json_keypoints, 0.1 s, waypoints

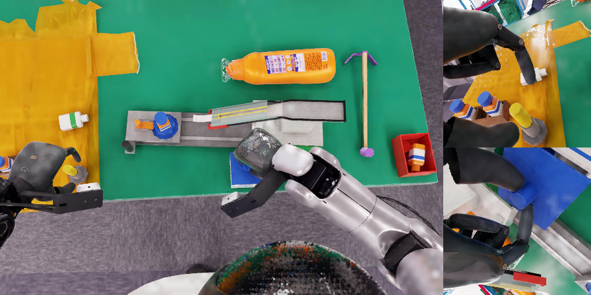R 327 -56 69, 3 5 -100, 69 72 6, 16, tips 27 128 103, 34 121 149, 23 95 76, -2 102 77, -25 106 74. L 308 335 133, 6 -16 -99, -98 16 -9, 46, tips 48 -119 121, 49 -138 149, 20 -97 66, 0 -104 68, -17 -108 66. Camera 145 9 985, 24 0 -97, -1 -100 0
{"right": {"points": [323.5, -61.5, 188.9, 315.1, -68.8, 68.1, 339.6, -42.9, 70.1], "thumb": [26.8, 128.5, 102.8], "index": [33.6, 121.1, 149.0], "middle": [22.7, 95.4, 75.8], "ring": [-2.4, 101.6, 77.4], "little": [-24.8, 105.6, 74.0]}, "left": {"points": [300.8, 353.7, 251.1, 275.8, 340.0, 130.0, 340.6, 329.5, 135.7], "thumb": [48.2, -118.5, 121.4], "index": [48.6, -137.7, 149.0], "middle": [20.3, -97.4, 66.0], "ring": [0.2, -104.3, 67.6], "little": [-16.5, -108.3, 65.7]}}

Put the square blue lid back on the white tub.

{"right": {"points": [323.4, -61.5, 179.4, 316.8, -66.6, 58.8, 337.4, -44.8, 60.5], "index": [33.6, 121.0, 149.0]}, "left": {"points": [299.9, 353.2, 250.5, 272.9, 339.7, 129.2, 341.6, 328.8, 135.2], "thumb": [48.0, -119.3, 120.6], "index": [48.4, -136.1, 148.5], "ring": [0.2, -104.3, 67.5]}}
